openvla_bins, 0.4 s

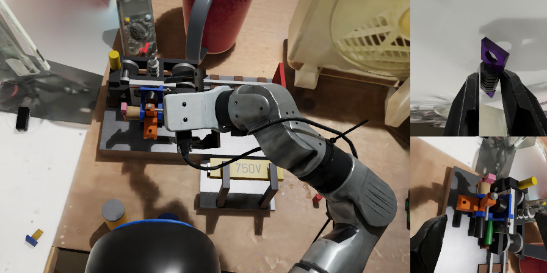R -51 -40 625, -75 -2 66, -6 -99 -10, 81. L -506 140 674, -41 6 91, -75 55 -37, 16. Camera 716, 9 -46 -88

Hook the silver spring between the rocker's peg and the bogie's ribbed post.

148 125 124 143 82 117 254 157 90 119 156 152 131 0
